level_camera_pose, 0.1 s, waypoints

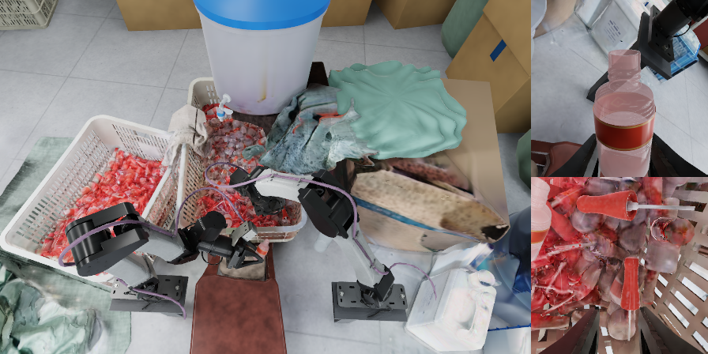R 57 974 448, 33 92 19, 90 -37 22, 25. L -2 893 253, 90 41 -14, 15 -59 -79, 29. Camera 1324, 2 86 50, 100 -2 0
R514743362533592519590463522025 L500723313590541486515441421029

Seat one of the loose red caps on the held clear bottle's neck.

R518746362538590518588458522025 L500723313590542486515441421000
